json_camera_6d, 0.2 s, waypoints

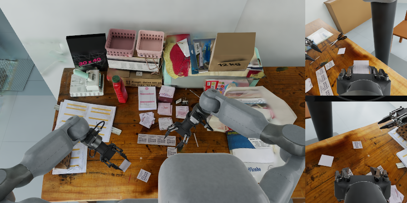R 87 199 1237, -51 68 53, -78 -62 3, 70. L -129 290 1167, 66 63 41, -61 77 -20, 49. Camera 1297, 1 -49 -87
{"right": {"position": [0.087, 0.199, 1.237], "rotation": [-0.352, 0.400, -0.846, -0.785, -0.619, 0.034], "gripper": 0.070}, "left": {"position": [-0.129, 0.290, 1.167], "rotation": [0.445, 0.120, -0.888, -0.611, 0.766, -0.202], "gripper": 0.049}}

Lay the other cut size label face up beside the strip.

{"right": {"position": [0.084, 0.184, 1.210], "rotation": [-0.372, 0.264, -0.890, -0.696, -0.713, 0.080], "gripper": 0.070}, "left": {"position": [-0.120, 0.260, 1.150], "rotation": [0.404, -0.011, -0.915, -0.510, 0.827, -0.236], "gripper": 0.039}}
